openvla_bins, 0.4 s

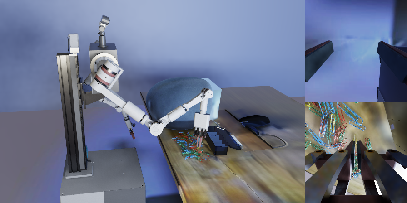R 273 254 1771, -9 98 18, 89 16 -42, 4. L -169 313 2668, 30 88 38, 18 34 -92, 78. Base. Camera 873, 0 -94 -34

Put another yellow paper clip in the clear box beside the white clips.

127 129 128 128 130 128 0 128 128 128 128 128 128 255 128 128 128
